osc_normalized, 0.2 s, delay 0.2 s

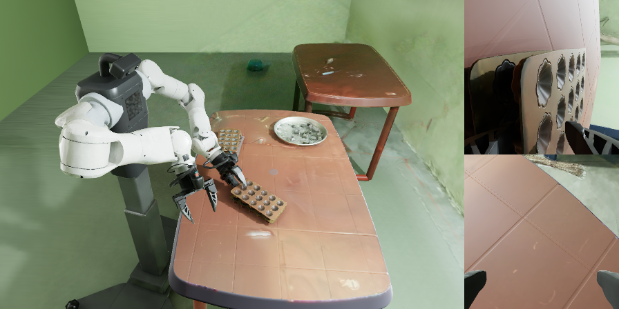R 390 -226 145, 47 -36 -81, -62 -79 -1, 82. L 463 35 51, 80 -40 -45, 40 -20 89, 37. Camera 658 -866 903, -20 77 -60, 97 26 0

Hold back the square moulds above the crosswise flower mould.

[0.000, 0.000, 0.000, 0.000, 0.000, 0.000, -1.00, -0.056, 0.033, 0.011, 0.009, 0.000, -0.013, 0.08]
